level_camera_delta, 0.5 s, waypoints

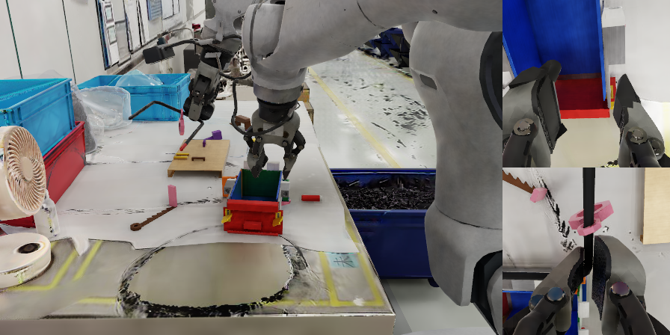R -114 233 844, -37 93 4, 14 1 99, 6. L 39 296 712, -2 97 24, 97 7 -22, 36. Camera 400, 0 38 93, 100 0 0

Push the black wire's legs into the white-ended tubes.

R498499501501500501494 L511508501518494491501
